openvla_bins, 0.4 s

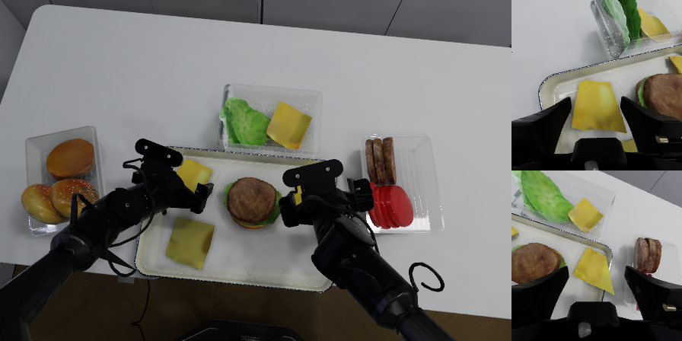R 117 37 694, 4 -29 96, 97 -23 -11, 99. L -133 20 765, 33 -20 92, 91 34 -25, 86. Camera 759, 1 -33 -95

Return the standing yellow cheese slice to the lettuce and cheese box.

128 128 128 128 128 128 255 128 128 128 128 128 128 218
